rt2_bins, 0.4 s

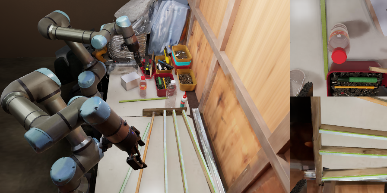R 371 -384 414, 47 0 -88, -2 100 -1, 88. L 378 363 311, 33 0 -95, -4 100 -1, 76. Camera 354 -769 1115, 4 71 -71, 100 -4 1

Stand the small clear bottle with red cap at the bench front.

0 128 128 128 128 128 128 0 130 124 96 130 139 132 52
